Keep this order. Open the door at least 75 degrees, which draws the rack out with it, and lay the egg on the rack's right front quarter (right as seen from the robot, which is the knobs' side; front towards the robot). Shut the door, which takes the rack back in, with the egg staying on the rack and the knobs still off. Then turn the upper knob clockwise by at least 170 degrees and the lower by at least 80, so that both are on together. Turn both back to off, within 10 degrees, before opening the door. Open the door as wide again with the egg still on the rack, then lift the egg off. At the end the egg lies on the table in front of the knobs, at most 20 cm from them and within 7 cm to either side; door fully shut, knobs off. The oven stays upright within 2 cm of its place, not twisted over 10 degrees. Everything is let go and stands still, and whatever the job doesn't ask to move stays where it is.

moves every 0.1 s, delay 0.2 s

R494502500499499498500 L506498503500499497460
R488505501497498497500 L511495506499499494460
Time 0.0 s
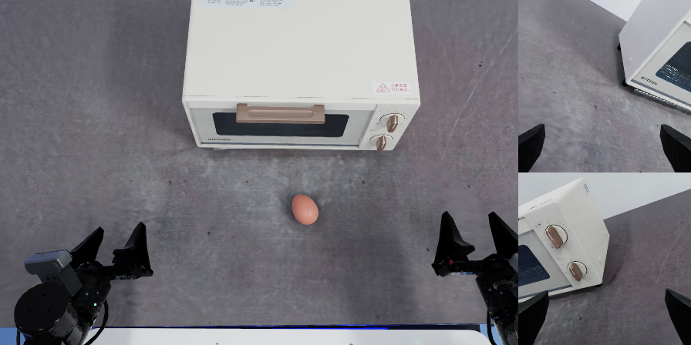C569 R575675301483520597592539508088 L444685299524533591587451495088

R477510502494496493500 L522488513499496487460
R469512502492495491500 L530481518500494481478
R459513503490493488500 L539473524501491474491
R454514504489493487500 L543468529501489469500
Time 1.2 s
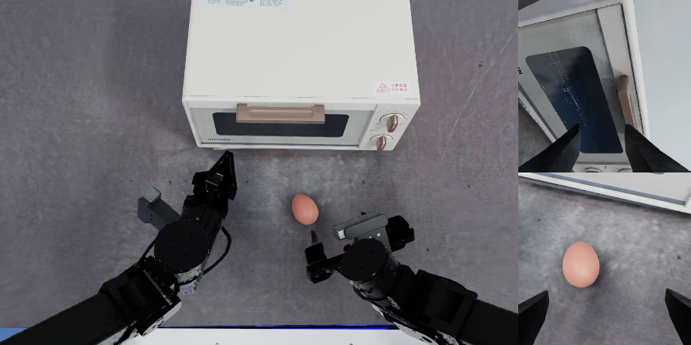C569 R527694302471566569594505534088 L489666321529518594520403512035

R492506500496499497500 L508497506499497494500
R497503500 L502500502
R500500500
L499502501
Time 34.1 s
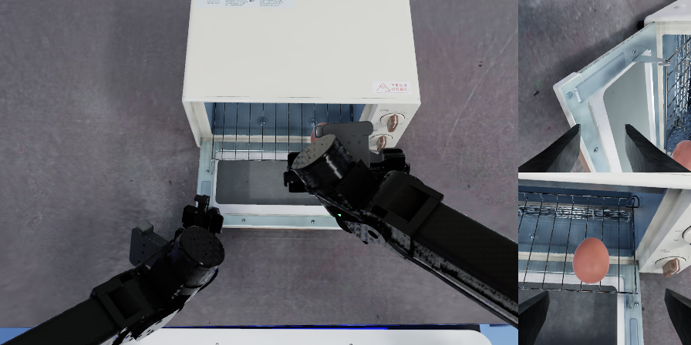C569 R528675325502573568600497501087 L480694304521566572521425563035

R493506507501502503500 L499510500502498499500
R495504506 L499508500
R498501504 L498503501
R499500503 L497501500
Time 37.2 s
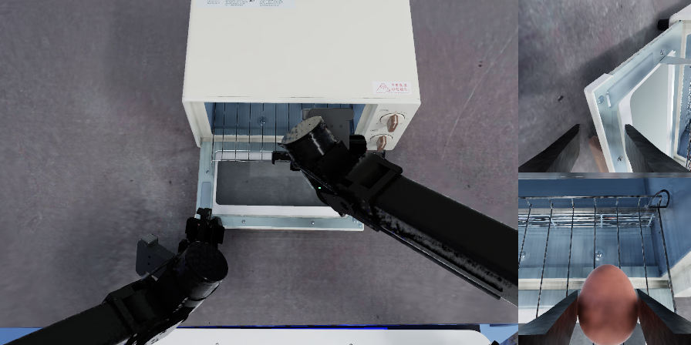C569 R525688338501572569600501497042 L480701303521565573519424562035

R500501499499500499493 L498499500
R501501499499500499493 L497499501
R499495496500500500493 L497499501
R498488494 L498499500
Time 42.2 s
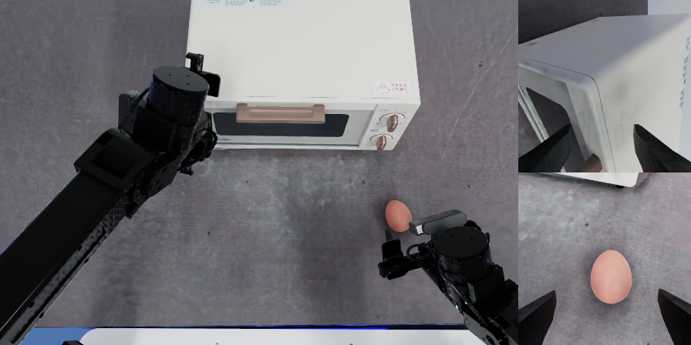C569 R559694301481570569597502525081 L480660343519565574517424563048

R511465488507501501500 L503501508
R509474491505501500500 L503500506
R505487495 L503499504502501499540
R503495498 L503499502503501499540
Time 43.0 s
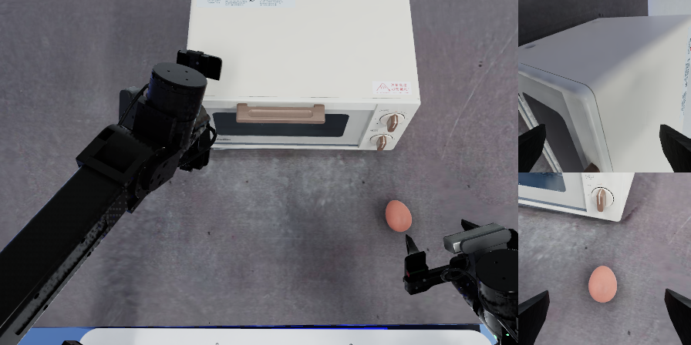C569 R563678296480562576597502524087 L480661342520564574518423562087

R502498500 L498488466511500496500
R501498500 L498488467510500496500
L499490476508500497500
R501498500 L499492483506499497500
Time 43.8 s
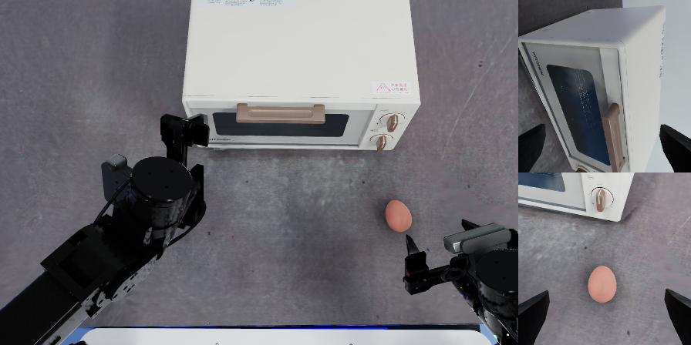C569 R563678296480562576597502524087 L479657322523549584514413547087

L502497501
L501497501
L501497501
L502497501
L502497501
L502497501
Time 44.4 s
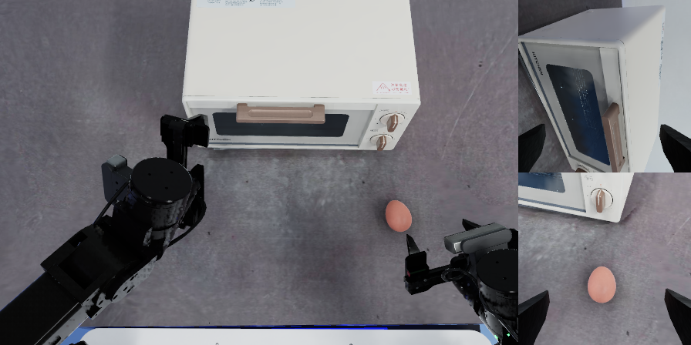C569 R563678296480562576597502524087 L479657322523548584514412546087

L502497501
L502497501
L502497501
L502497501
L502497501
L501498501
hold
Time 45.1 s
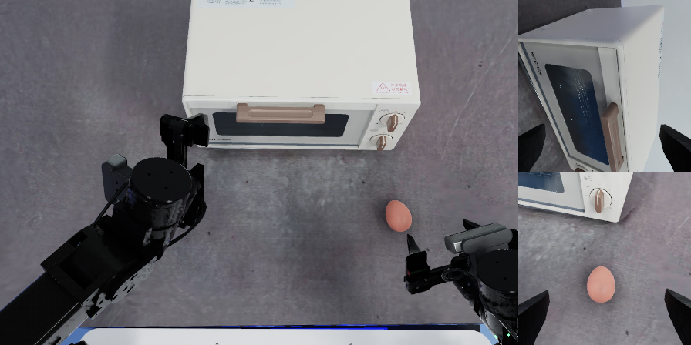C569 R563678296481562576597502524087 L479656322524548585514412546087

hold
hold
hold
hold
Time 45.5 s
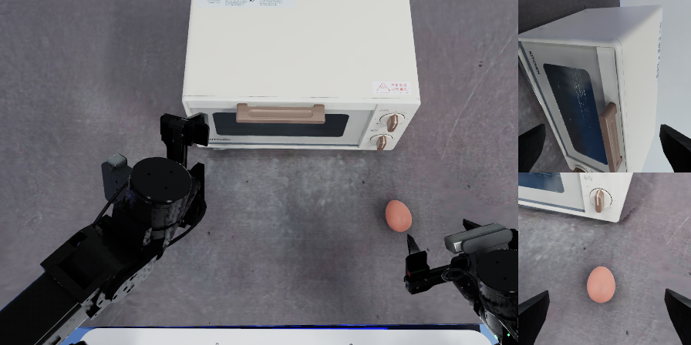C569 R563678296481562576597502524087 L479656322524548585513412546087

hold
hold
hold
hold
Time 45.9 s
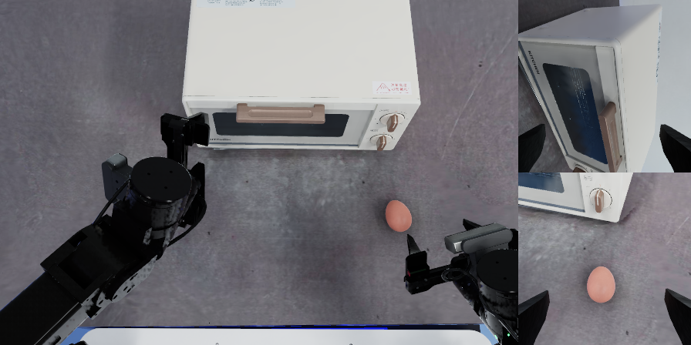C569 R563678296481562576597502524087 L479656322524547585514412545087

done
